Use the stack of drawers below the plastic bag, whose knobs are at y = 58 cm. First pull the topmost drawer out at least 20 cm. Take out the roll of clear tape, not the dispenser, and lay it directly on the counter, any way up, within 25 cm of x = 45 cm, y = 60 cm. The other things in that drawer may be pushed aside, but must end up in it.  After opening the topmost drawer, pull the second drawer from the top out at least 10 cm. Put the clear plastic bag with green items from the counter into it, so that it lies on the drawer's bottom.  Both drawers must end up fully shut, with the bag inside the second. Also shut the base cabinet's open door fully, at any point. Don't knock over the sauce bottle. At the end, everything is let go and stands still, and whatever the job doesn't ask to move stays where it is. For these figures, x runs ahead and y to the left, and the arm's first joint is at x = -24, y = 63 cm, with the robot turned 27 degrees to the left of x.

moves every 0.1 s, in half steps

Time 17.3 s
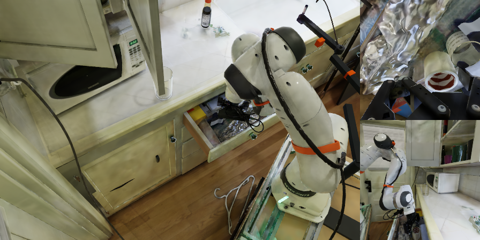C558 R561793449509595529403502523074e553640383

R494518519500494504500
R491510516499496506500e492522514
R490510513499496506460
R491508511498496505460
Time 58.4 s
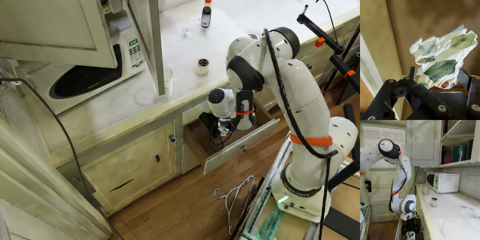C558 R560820438529595515453501588071e556653397

R518650508503494499490
R512628507502492501490
R506592507501492503490
R503562508500494504490
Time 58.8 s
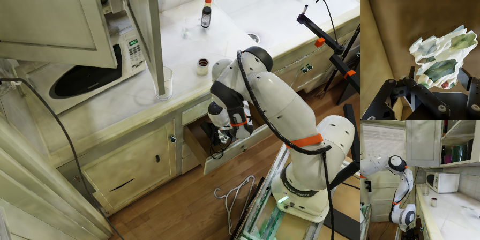C558 R563839439531594516452501588071e546673398

R502534505500496504490e477546488
R499518502500496504490e479526484
R498506495498494504490
R498502490498492504490
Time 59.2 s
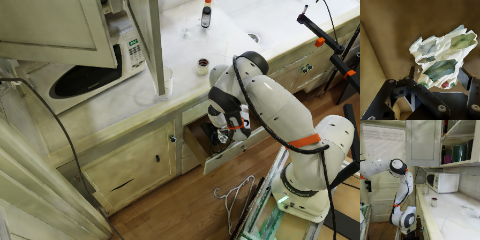C558 R563842441531594516453500588071e544678397

R501502487498492504490
R501502487498492504490
R501500487497492503514
R499500487497492503514
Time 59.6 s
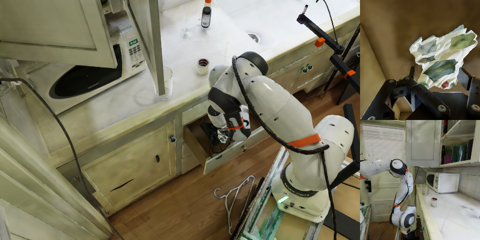C558 R563842441531594517453500588074e544678397

R499500487497492503514
R501500487497494503508
R501480487
R498462490e492464483
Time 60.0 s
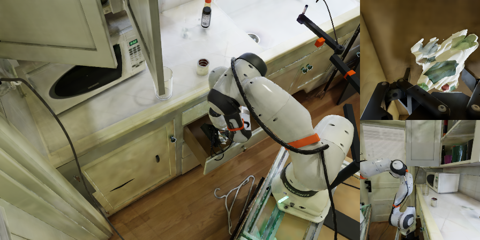C558 R563843440529594516450500587084e543678396

R491434490499498502500e500434480
R484410486
R479386482498500505500
R480368480496502505500
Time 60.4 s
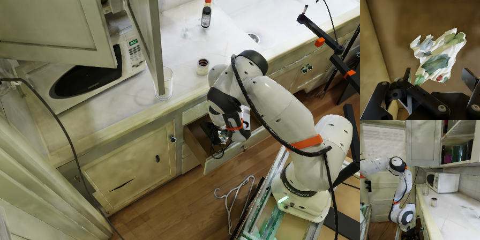C558 R560835440527595517449499586084e543671394

R482360477493502506500
R487356475494502504500
R496388474493502501500
R502422475494502499500
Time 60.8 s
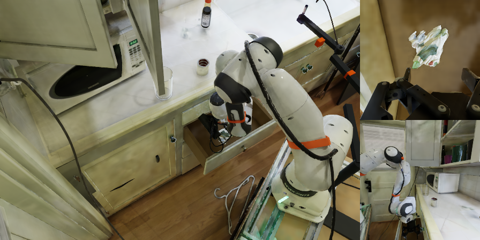C558 R557820439523596517449497586084e548657392

R508454477493502497500
R510474482493502497500
R508482486495502496500
R507482490e521476503
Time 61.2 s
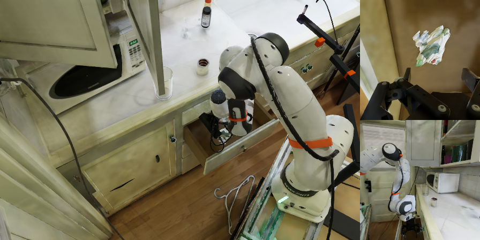C558 R557818437523596515450499586084e550652392

R505480493
R502482496
R501488498
R501496498
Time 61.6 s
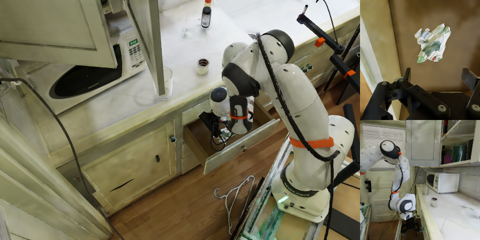C558 R558815437524596514450500586084e553650392

hold
R501506498
R500506500
R499506502
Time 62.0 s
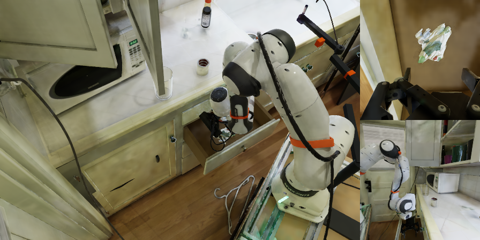C558 R558815436525596514450500587084e553649392

R499506502
R499506502
R499506502
R499506502
R499506502
R499506502
R497504503
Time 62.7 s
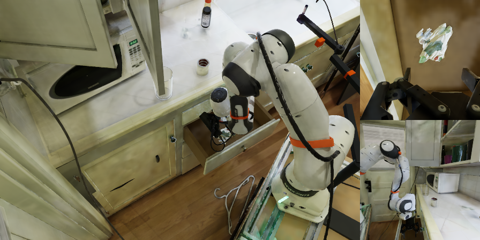C558 R558815436525596513451501587084e553649392

R496502505
R496502505
R498500505
hold
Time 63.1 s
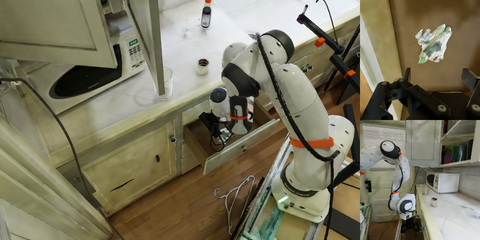C558 R558815436525596514450500587084e552650392

hold
hold
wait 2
R488458477499474502460
R476414455496450505460
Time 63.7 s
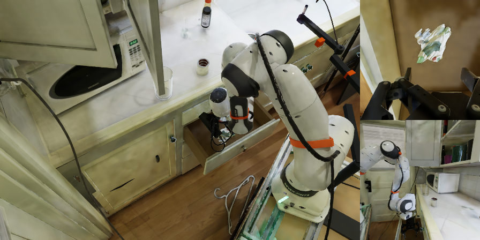C558 R557814436524596515445500584077e552649390

R472390424495432502460
R473374401492424499460
R492396379491422490460
R507426363490420483460
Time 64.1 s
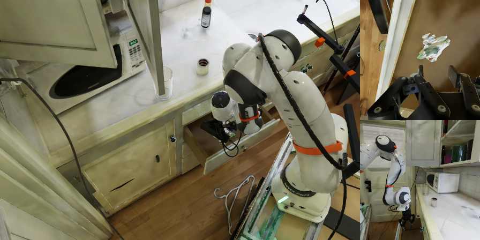C558 R554801426521595522419504558040e550639376

R524458355489422476460
R534482353490422472465
R536496358492424468474e431530319
R541504367495424467484
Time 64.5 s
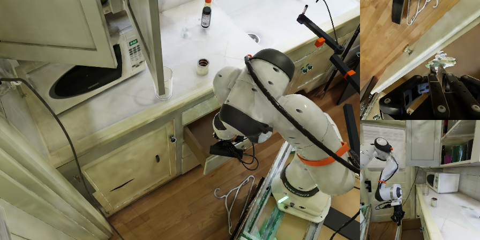C558 R557798405524593527404518522004e542638353

R536538392494428465493
R533570419493432466500e423632337
R525602463493446471500e419662390
R518626493492458473500
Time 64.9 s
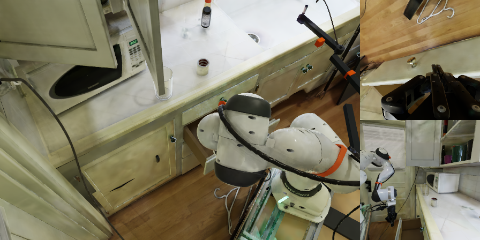C558 R560805391529590534406534491000e533651331

R502616525494470478500
R488598543494478484500e452604545
R475564552492488492500e471552577
R472536555493492497500
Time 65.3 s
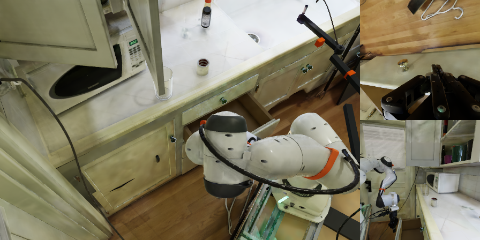C558 R558818397532587537411540481000e526667332

R465516561493496497500
R459506569495498498500e513452635
R437500599506484496500
R419492622517470496500
